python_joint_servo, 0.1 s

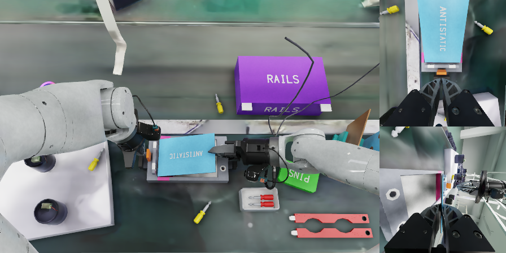R joints 20 -29 -62 -110 -37 -24 -34, 343 -65 97, 10 94 -34, -1 34 94, 3. L joints 118 81 -103 -118 -92 9 -32, 336 126 114, 0 -14 -99, -100 -1 0, 0. Camera 96 -2 859, 38 0 -92, 1 -100 1
right.servo_j([0.353, -0.514, -1.083, -1.920, -0.647, -0.426, -0.601])
right.gripper.move(0.003)
left.servo_j([2.066, 1.408, -1.794, -2.067, -1.607, 0.156, -0.554])
left.gripper.move(0.000)

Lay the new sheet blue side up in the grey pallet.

right.servo_j([0.323, -0.530, -1.079, -1.888, -0.658, -0.420, -0.628])
right.gripper.move(0.000)
left.servo_j([2.094, 1.431, -1.825, -2.060, -1.637, 0.171, -0.529])
